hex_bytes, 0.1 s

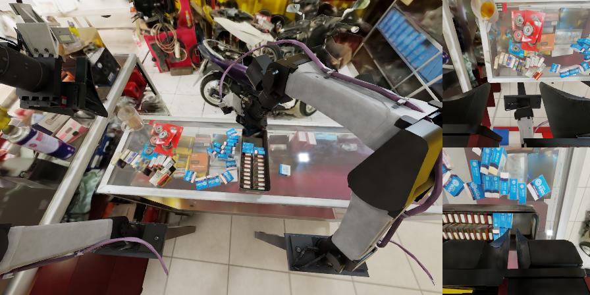R 93 438 302, -41 91 1, 10 3 99, 10. L -334 250 242, 5 88 47, 100 -1 -8, 87. Camera 550, -2 88 48, 100 2 0

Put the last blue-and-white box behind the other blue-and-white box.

74A7C37E17AE77197DBBE800800800800800800000
